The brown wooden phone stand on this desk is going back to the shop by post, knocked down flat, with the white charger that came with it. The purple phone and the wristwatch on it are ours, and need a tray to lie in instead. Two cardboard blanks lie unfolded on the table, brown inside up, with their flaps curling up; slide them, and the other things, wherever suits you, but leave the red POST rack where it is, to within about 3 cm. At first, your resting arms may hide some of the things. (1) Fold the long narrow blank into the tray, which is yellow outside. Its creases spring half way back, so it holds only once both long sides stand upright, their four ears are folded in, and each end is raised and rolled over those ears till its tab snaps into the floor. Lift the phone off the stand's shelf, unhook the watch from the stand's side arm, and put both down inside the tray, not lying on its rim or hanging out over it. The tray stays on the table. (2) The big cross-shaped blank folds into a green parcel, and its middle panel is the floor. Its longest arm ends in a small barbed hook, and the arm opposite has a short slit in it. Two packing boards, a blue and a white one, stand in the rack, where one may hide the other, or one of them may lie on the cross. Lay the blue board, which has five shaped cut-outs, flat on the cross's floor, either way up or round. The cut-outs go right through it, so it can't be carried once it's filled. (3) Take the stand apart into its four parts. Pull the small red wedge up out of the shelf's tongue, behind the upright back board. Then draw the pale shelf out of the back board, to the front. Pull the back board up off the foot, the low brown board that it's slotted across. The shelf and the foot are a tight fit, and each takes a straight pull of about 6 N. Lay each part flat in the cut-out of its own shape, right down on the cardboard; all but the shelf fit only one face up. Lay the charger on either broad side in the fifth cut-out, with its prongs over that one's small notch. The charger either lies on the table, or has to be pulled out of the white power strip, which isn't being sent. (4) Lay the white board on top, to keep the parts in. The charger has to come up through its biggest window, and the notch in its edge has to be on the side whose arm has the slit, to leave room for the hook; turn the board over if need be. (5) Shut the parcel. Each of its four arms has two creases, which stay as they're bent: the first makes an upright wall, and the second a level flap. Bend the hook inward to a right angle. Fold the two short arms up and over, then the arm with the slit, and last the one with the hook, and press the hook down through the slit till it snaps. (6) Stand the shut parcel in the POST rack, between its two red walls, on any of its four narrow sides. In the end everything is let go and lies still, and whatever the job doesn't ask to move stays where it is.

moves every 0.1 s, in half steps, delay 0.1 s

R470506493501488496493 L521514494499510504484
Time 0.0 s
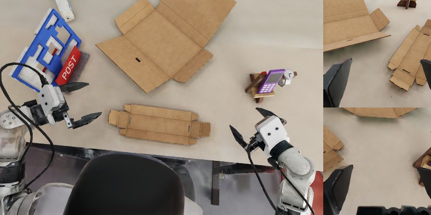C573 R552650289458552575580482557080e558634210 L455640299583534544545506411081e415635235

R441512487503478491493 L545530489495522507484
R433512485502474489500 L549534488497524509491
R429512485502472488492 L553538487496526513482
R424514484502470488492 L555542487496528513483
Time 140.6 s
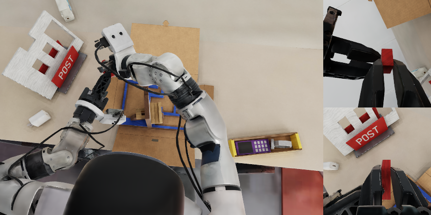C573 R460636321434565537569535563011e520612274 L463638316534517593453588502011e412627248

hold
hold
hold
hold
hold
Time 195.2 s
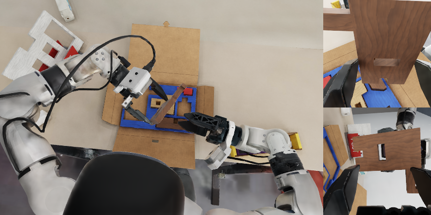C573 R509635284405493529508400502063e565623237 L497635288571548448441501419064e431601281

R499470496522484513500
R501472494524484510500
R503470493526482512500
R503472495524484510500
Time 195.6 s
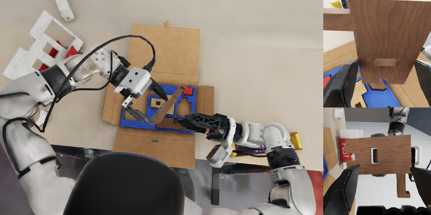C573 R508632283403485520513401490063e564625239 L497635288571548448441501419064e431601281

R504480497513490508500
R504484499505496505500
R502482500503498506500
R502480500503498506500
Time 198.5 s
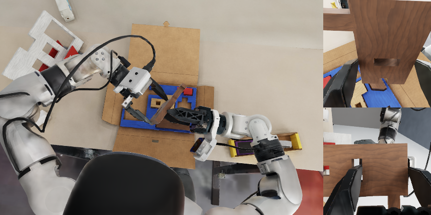C573 R498626285404478515519403483055e560628244 L497635288571548448441501419064e431601281

R498500500500500500478
R498500500500500500478
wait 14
L500500500500498500518
L500500500500498500518
L500500500500498500516
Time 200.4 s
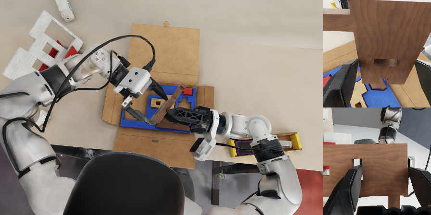C573 R498626286404478515519403483055e560628244 L497635288571548449441501419071e431601281

hold
hold
hold
hold
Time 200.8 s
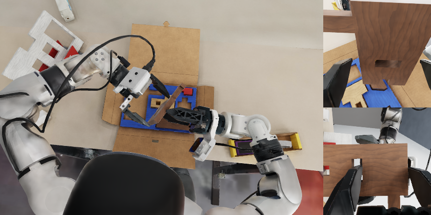C573 R498626286404478515519403483055e560629244 L497635288572548449442501419080e431601280

L484490511
L467480524
L458470531
L459466533
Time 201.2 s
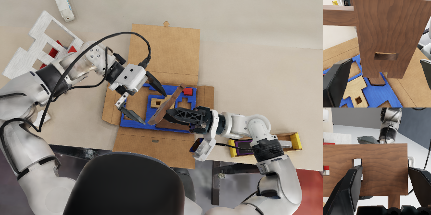C573 R498626285404478515519403483055e560628244 L494633290571548449442501419080e430600280

L471456521500500498482
L484448513500500498482
L495442505500500500469
L498442502498500500478
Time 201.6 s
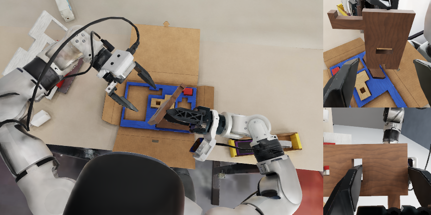C573 R498626285404478515519403483055e560628244 L489626293572548449441502419059e430598279

L498464500498500500488
L498484500
hold
hold
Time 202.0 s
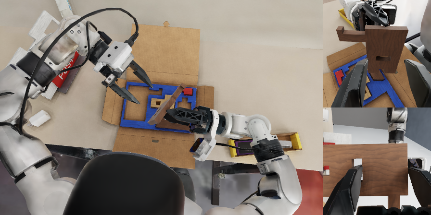C573 R498626285404478515519403483055e560628244 L489620293571548449441501419043e430595279

hold
L498498502e498502500
L497502507499496496500e498506500
L494506511497494494500e494514499
L490512516496492490500e492522499
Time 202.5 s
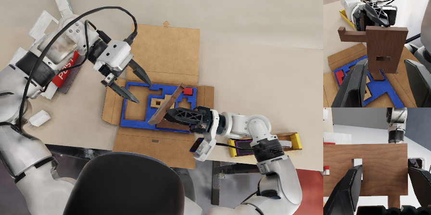C573 R498626285404478515519403483055e560628244 L489620294572547449442501418042e430596279

L487512520496488488500e489528498
L482516525498486486500e485532494
L475520531498482486500e483536493
L467524536498478486500e482538489
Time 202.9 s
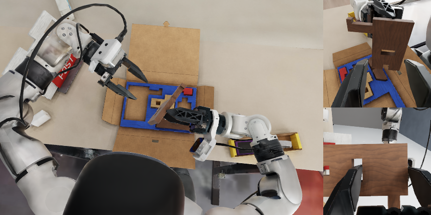C573 R498626285404478515519403483055e560628244 L486622297580539454449502414042e428601278

L457528537498474486500e477540484
L450534539498470486500e476542480
L441538538498466488500e473544474
L431544536498464490500e473542470
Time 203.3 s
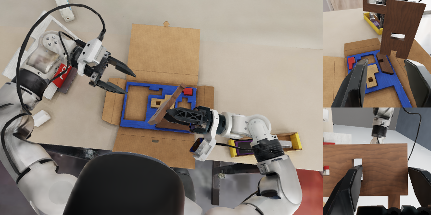C573 R498626285404478515519403483055e560628244 L479629304589530467465501406042e424608275

L420546531499460494500e472538464
L409550525498458498500e471534460
L402554518498456502500e471532456
L394556511499456506500e472528454
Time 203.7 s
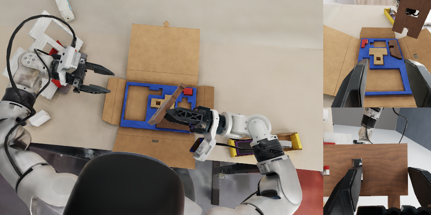C573 R498626285404478515519403483055e560628244 L464638308596525489490497401042e419616269

L387556500498456511500e474522452
L381552491498458514500e473514450
L379550479497458519500e475508449
L377546469496460523500e477502447
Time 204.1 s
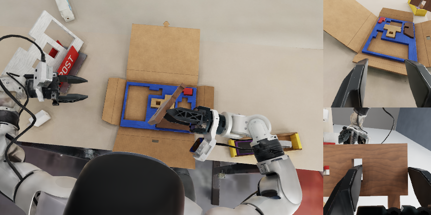C573 R498626285404478515519403483055e560628244 L445649308594530515518493402042e414620260

L380540461494462525500e479498449
L384532458494466525500e482494454
L389526451494470527500e485490458
L394520448493472530500e485486460
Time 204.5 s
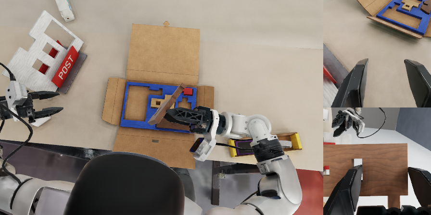C573 R498626285404478515519403483055e560628244 L424656301584542535541493409042e411621251

L403516443491476530500e485484460
L414508447492480528500e488482465
L425504451492482524500e492484473
L436502456491486522500e492484477
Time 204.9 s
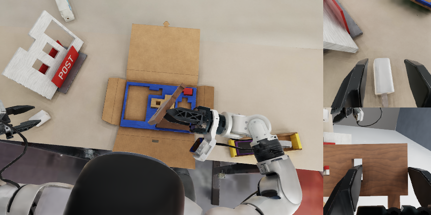C573 R498626285404478515519403483055e560628244 L408658293570555545556497417042e409619245

L449502460491490520500e495486481
L462504466492494515500e495488485
L476504476492496511500e496490490
L485504484493498507500e497492494
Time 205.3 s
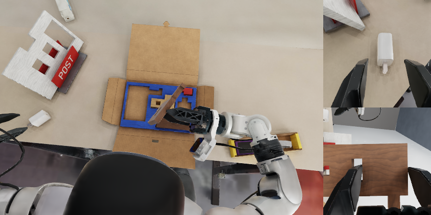C573 R498626285404478515519403483055e560628244 L400658288562561549562500421042e408617242

L492504487493500505500
L494504489494500503500
L496506488494502503500
L496506488494502503500
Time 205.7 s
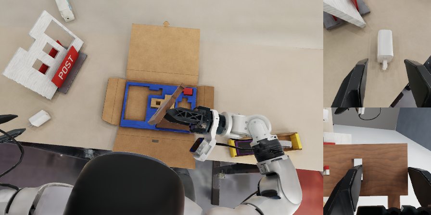C573 R498626285404478515519403483055e560628244 L400658287561562549562500422042e408617241

L496506488492502503500
L498508488492502503500
L499506492
L499504496
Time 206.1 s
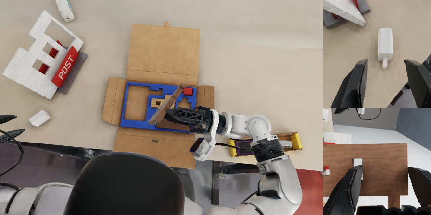C573 R498626285404478515519403483055e560628244 L399658287561563548562500421042e408616242

hold
hold
hold
hold
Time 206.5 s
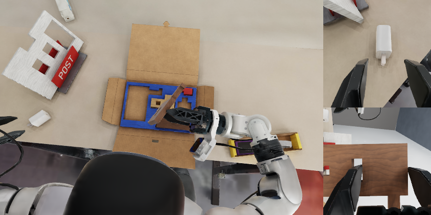C573 R498626285404478515519403483055e560628244 L399659286561564547562499421042e408616242

R495508505489504496490
R490514512480508491490
R486518514472510490490
R484516515470510491490
R484518515470512491490
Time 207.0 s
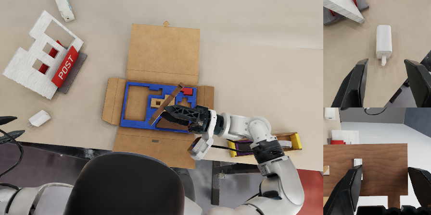C573 R497629288403486522513401493055e561628244 L399659286561564547562499421042e408616242

R484518515470512489490
R484516515472510488490
R484518515470510489490
R484516515472510488490
